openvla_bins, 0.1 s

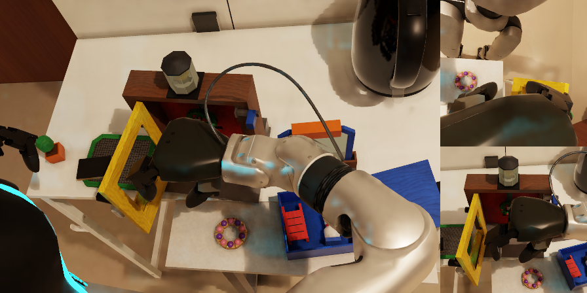R -71 70 609, -29 72 63, -96 -21 -21, 43, tips -31 56 128, -29 107 123, -56 44 54. L -299 45 671, 45 61 66, 58 -76 30, 29, tips 7 66 131, 3 101 134, 43 41 59. Camera 708, -20 -47 -86

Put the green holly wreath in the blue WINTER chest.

130 127 130 136 131 117 150 128 127 128 128 129 128 128 128 128 128 128 128 128 128 128 69 128 128 128 128 128 128 128 128 128
